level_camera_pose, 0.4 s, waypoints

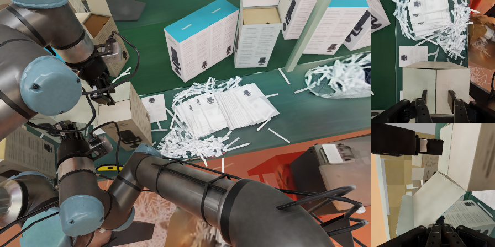R -380 488 277, -48 25 84, 12 97 -22, 0. L -270 480 357, 0 100 0, 16 0 -99, 41. Camera 749, -8 88 46, 100 9 0
R405622319452525584512597478000 L433620339500600500516500401041

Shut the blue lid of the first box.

R412614321453525584512597478000 L431591338500600500516500401042
